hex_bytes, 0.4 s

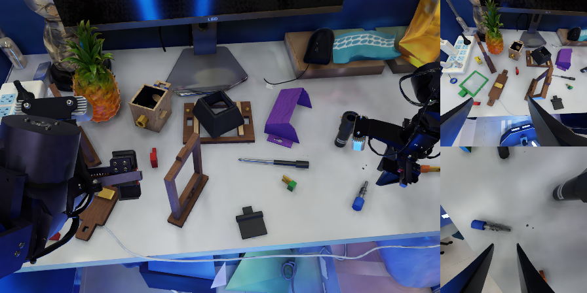R 316 562 359, -20 98 -6, 38 13 92, 36. L -182 394 263, -7 66 75, 99 -1 11, 88. Camera 607, 0 80 61, 100 0 0

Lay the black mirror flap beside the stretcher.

9EF65C87573E78D9EB969800800800800800800000
